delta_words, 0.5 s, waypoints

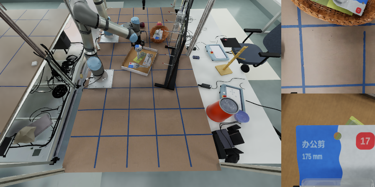R -34 879 1081, 8 100 -1, 100 -8 -2, 82. L 26 643 1484, 0 100 0, 1 0 -100, 87. Camera 997, -1 87 48, 100 1 0

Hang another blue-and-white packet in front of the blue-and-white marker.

R right 147 up 96 away 28 tipaway 7 cw 19 tipright 28 close 41 L right 0
